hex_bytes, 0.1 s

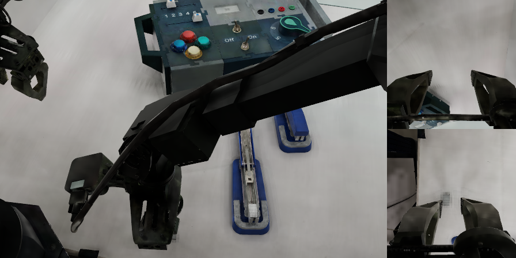R -45 528 232, -1 100 1, 7 -1 100, 29. L -258 404 390, 7 98 17, -90 -2 44, 68. Camera 567, 0 80 61, 100 0 0

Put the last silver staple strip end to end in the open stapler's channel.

7FF7EF842800800800925800800800800800800000
